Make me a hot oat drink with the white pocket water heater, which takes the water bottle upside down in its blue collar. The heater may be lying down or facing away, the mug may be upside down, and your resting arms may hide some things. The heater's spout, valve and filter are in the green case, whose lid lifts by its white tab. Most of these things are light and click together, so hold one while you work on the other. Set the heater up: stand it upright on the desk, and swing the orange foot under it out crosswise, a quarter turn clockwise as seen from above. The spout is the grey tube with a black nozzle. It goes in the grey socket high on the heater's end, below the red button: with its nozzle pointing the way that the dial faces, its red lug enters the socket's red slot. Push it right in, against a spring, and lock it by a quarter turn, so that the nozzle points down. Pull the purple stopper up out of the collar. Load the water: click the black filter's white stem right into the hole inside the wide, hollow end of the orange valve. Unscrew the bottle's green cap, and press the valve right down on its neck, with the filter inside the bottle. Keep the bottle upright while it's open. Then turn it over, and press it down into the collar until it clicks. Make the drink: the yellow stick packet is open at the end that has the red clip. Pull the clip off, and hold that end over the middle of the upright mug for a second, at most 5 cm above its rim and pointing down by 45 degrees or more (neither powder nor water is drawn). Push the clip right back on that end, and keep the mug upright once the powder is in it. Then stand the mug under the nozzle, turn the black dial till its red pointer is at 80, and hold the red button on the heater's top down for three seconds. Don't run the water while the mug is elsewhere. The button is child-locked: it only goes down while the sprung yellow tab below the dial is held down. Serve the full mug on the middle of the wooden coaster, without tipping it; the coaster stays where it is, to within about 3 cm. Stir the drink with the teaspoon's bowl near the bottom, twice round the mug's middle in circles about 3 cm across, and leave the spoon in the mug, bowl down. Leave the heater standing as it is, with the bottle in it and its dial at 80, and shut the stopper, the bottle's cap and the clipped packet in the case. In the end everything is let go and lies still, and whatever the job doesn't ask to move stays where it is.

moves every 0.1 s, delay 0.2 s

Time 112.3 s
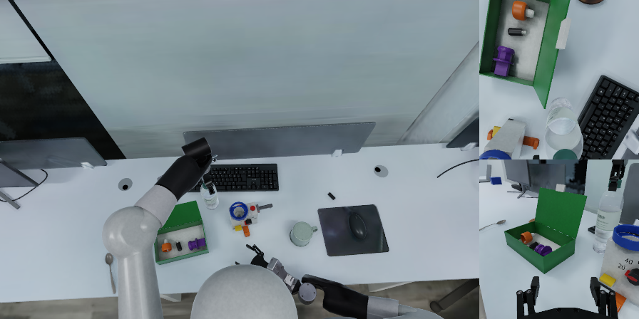C560 R493785310417514554554500584068e617743251 L461764372500600500453500588057e432684302

L500499499500500499462
L500498500500500499469
L500498500500500499470
L501498500500500500470
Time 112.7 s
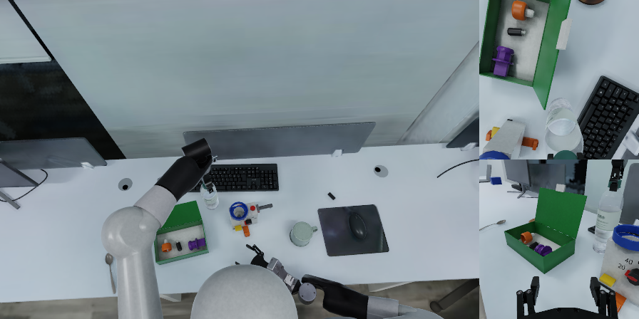C560 R493785310417514554554500584068e617743251 L461765371500600500453500588031e431684302

L500498501
L500498501
hold
hold
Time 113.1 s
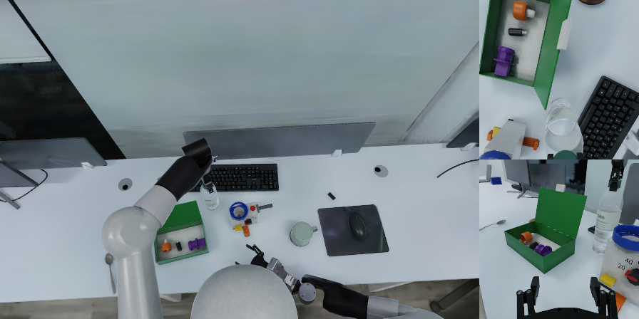C560 R493785310417514554554500584068e617743251 L461765371500600500453500588031e431683301

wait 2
L503491493500502500490
L505484486500504500490
L508486476501507499490
L510493469501509499490
L509497473500508499490
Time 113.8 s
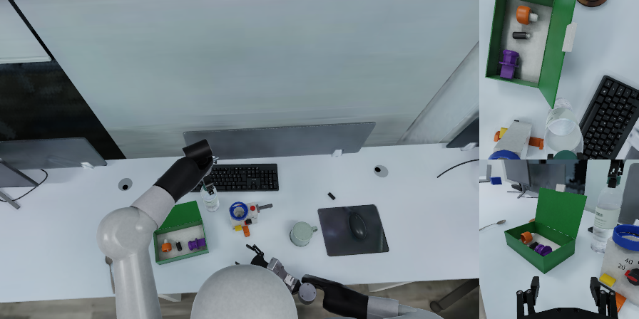C560 R493785310417514554554500584068e617743251 L463761366499600501458499591031e428680299

L509497474500508499490
L510497470500509499490e490483488
L510497474499507499490e495483489
L507497475500508501490
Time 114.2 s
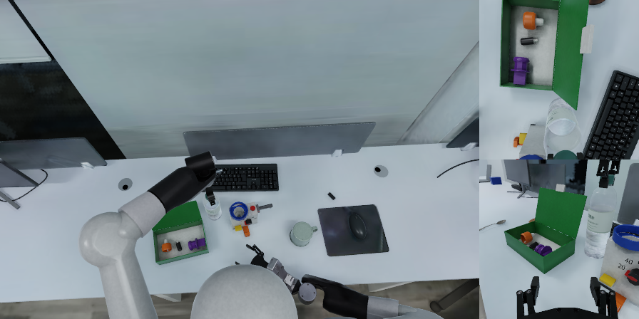C560 R493785310417514554554500584068e617743251 L468761353501600500470501595031e421674295

L508498470501509501490
L509498473500508499490
L509497475500508499490
L510498470500509499490e496486489
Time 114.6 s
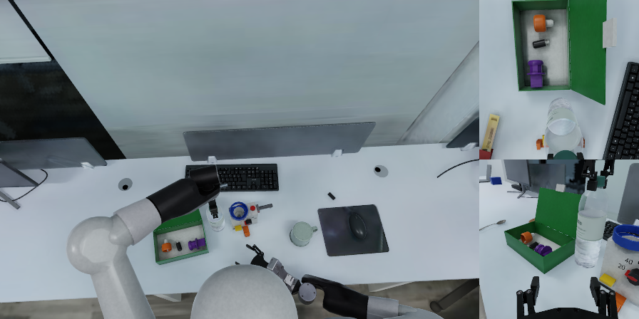C560 R493785310417514554554500584068e617743251 L470761342500600500481500598031e419669291

L510498474500507500490e499486490
L507497475501508501490
L508499473501509500490
L509498473500508499490
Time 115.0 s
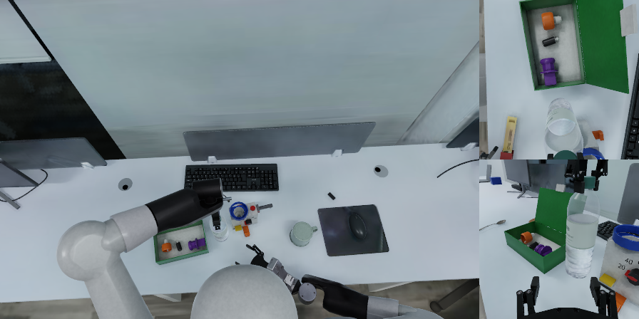C560 R493785310417514554554500584068e617743251 L474761331499600500493500600031e417666288

L507499480500506499490e502489492
L507500483500505500490e505488492
L504501486500504501490
L503501488500503500490
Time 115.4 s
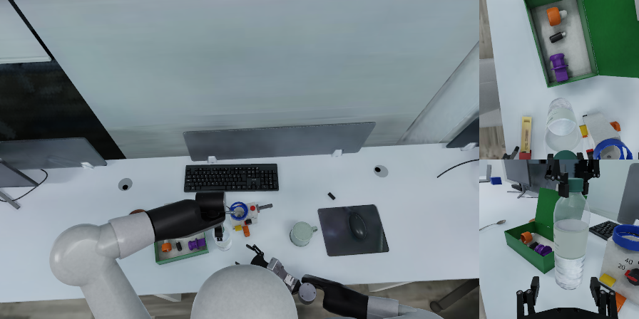C560 R493785310417514554554500584068e617743251 L477761324500600500501500600031e416663286

L503500491
L502502496500501500490e503495497
L502505498e505496499
L500507499
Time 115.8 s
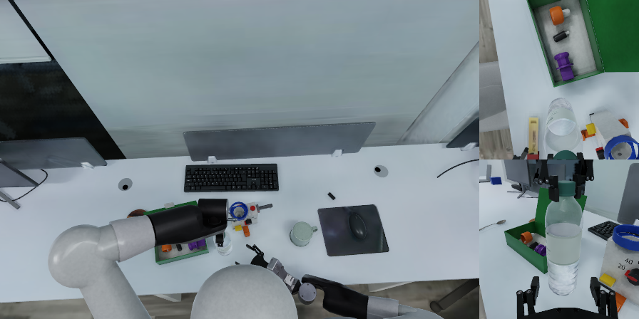C560 R493785310417514554554500584068e617743251 L478762320500600500503500600031e417662285

L500507498500501500490
L501507497
L501505498
L500502498
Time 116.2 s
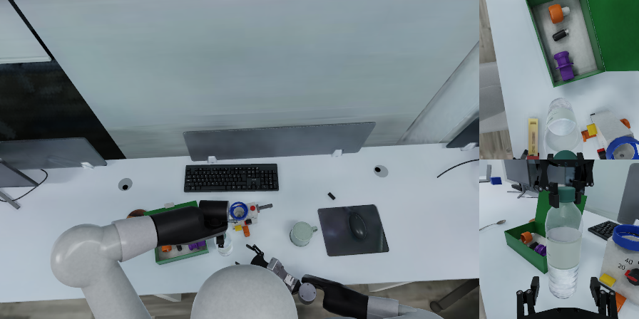C560 R493785310417514554554500584068e617743251 L478764320500600501504499600031e418662285

hold
hold
hold
hold
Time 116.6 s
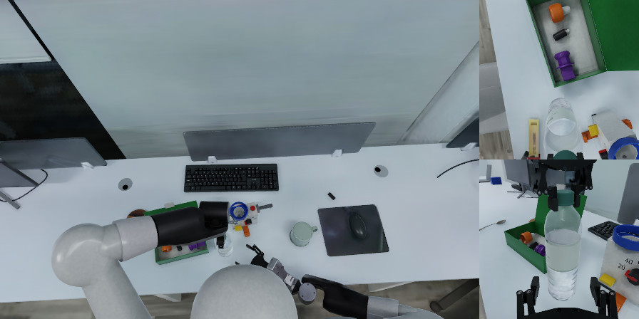C560 R493785310417514554554500584068e616745252 L478764320500600500504500600031e418662286

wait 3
R490501506
R480503512
R474501515
R474501515
R476500513
R479500511
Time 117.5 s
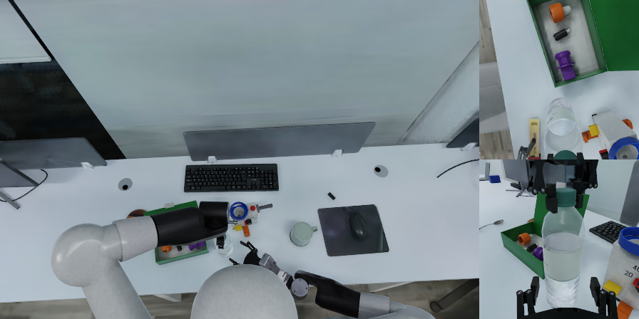C560 R485787315417514554554500584068e611751254 L478764320500600500504500600031e418662286

R483500509
R490499506
R492499504
R492500505
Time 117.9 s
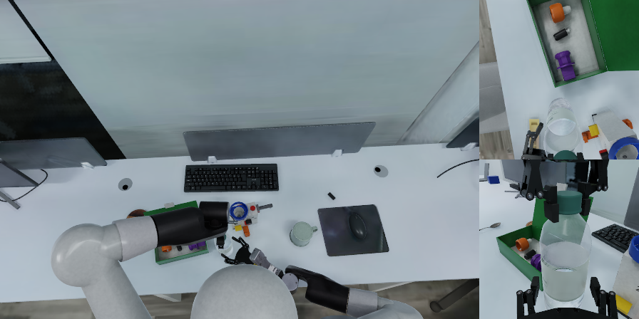C560 R479787318417514554554500584068e606756257 L478764320500600500504500600031e418662286

R491500505
R492500504
R493500504
R493500504
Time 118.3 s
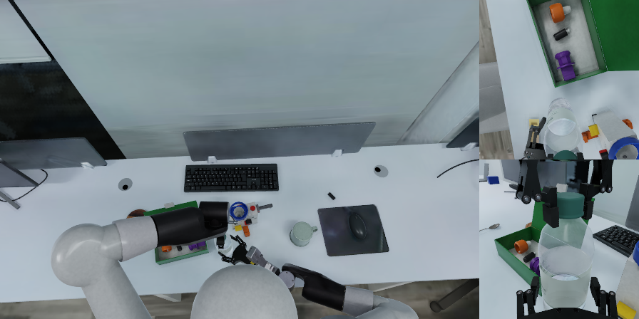C560 R476787320417514554554500584069e604758259 L478764320500600500504500600031e418662286

R493500503
R495500502500499500460
R497500501500500500460
R499500500500500500460
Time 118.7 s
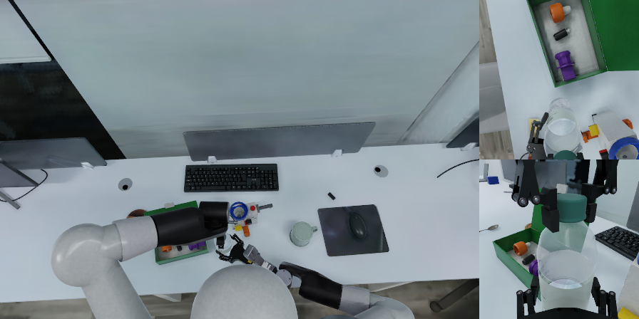C560 R474788321417514553554500584060e602759260 L478764320500600500504500600031e418662286

R499500500500500500460
R499500499500500500460
R499500499500500500460
hold
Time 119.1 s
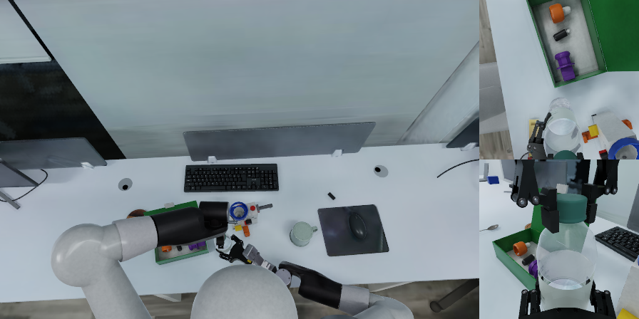C560 R474788321417514554554500584058e602760260 L477764320500600500504500600031e418663286

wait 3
L501500500500487500490
L501500500500475500490
L501499500500471499490
L501499501500470499490e509489494
L501499501500470500490e523473487
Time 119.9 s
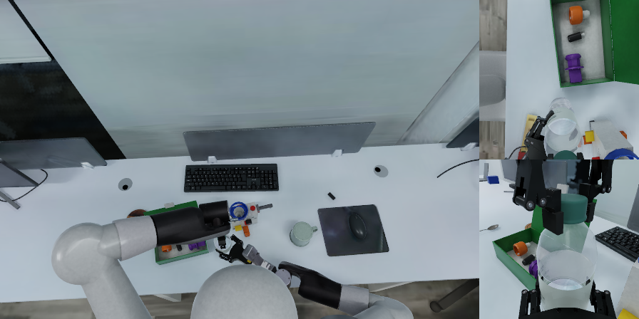C560 R474788321417514554554500584057e602760260 L477764320500600500475500597031e418663286

L499498502501469501490
L498498502501469501490
L498498503501470501490
L498498503501471502490
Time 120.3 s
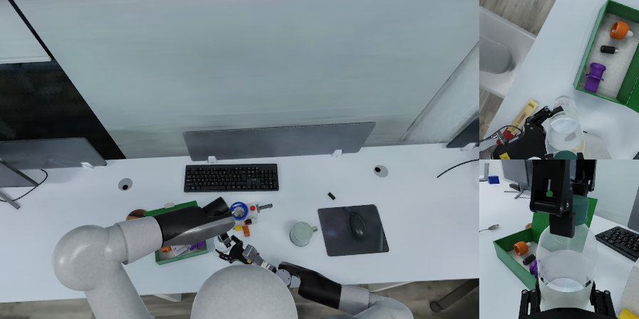C560 R474788321417514553554500584057e602760260 L478764319501600499435501576031e425656282

L498498502501470502490e513492493
L498498502501470501490e504497497
L498499501500471500490
L498499501500470501490
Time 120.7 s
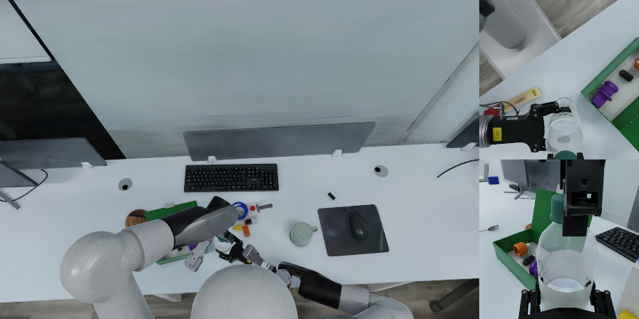C560 R474788321417514554554500584057e602760260 L478764320501600500407500536031e434650277

L498499501500471501490e500500500
L498500501500471501490e487505505
L499501500499470500490
L499501500500470500490
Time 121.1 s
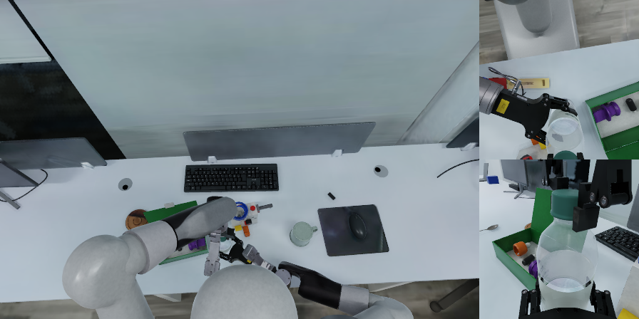C560 R474788321417514554554500584057e602760260 L478763320500600500400500492031e434649276

L499501500500470501490e486507506
L499501500500471501490e478512510
L501501498499471499490
L501501499499470499490
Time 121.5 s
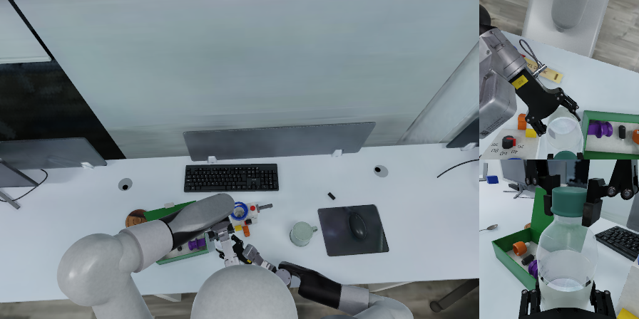C560 R474788321417514554554500584057e602760260 L478763320499600500411499454031e431650277

L500500499500471500490e484511508
L500500499500471500490e479515511
L501501499499470498490
L501501499499471499490
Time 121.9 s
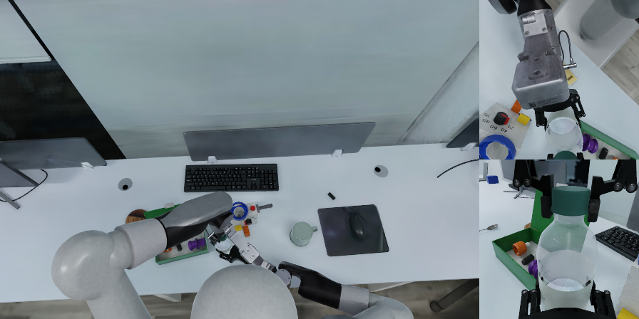C560 R474788321417514554554500584057e602760260 L478763320499600500444500417031e426653280

L501500500500471500490
L502500500500471500490e485516511
L502500500500471500490e481520513
L502501500500470498490
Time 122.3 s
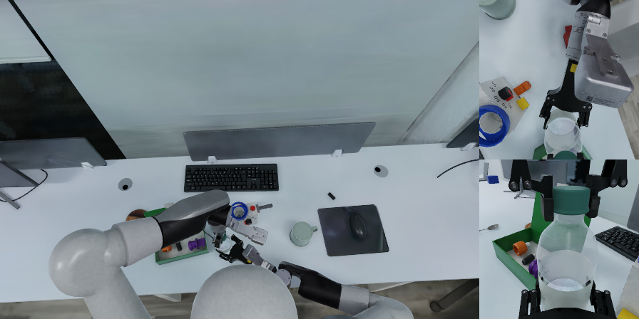C560 R474788321417514554554500584057e602760260 L477762320499600500485500401031e421658282

L502500501500471499490
L502500501500471499490
L502500501500471499490e505497499
L502494501500484499490e511485491
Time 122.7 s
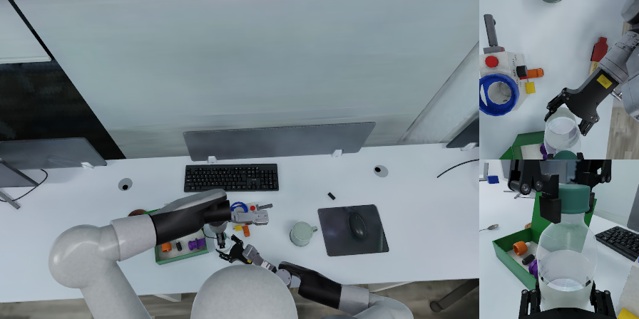C560 R474788321417514554554500584057e602760260 L477762320499600500525500403031e417661285

L501486503501496500490
L501490503
L501497502e504495497
Le505496498
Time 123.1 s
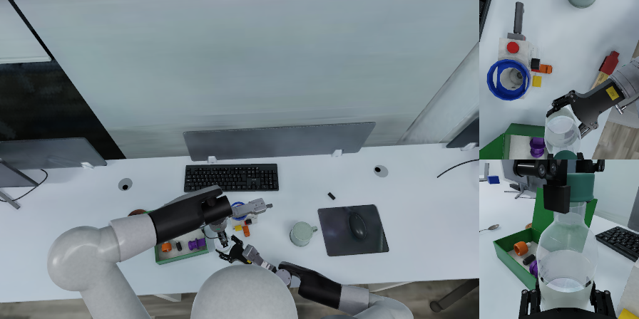C560 R474788321417514553554500584057e602760260 L478759320500600500538500407031e419659283

hold
hold
hold
R500500501500500500514 L496490501500506500490
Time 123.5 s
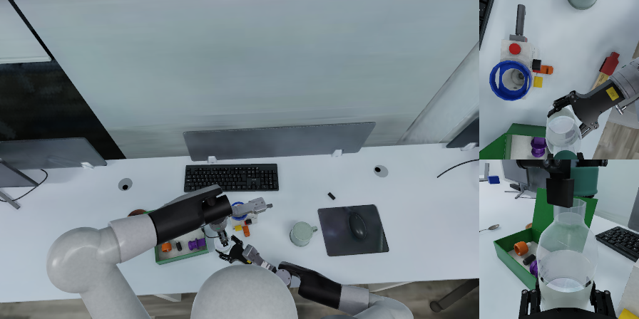C560 R474788321417514553554500584057e602760260 L478759320500600500538500407031e419658282

R500500501500500500512 L492479503500512500490
R513497494500500500511 L492480504500514499490e496489487
R526495486 L492487505500515499490e504484484
R526499487 L490493505501511501490
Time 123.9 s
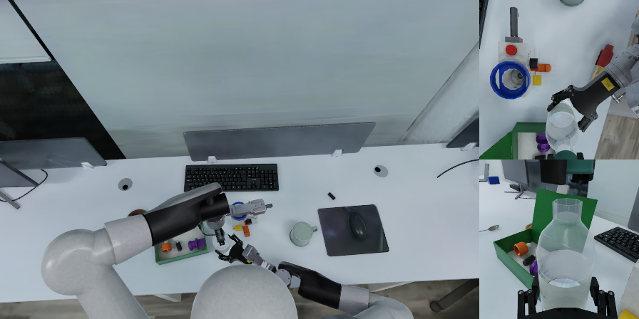C560 R476786319416513553554500584068e605757258 L475753321501600499521499402031e417657280

R526495492502499498500 L489494504501510501490
R530487494505499498500 L487494504500513501490
R527489495504499498500 L488495504500511500490
R524486500505499497500 L487496506500510500490e486506499
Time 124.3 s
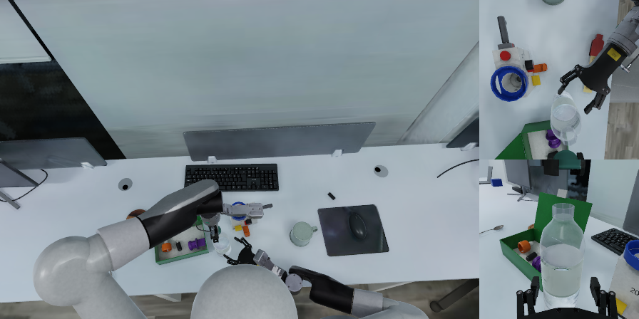C560 R485782316416511553553497585068e611750255 L472751322500600499505499400031e416654276

R525480505508498497500 L485496506500511500490e482509500
R527475508510497497500 L486497505499512499490
R518486506506499497500 L492499503500507499490
R517485508506499497500 L489500504500506500490
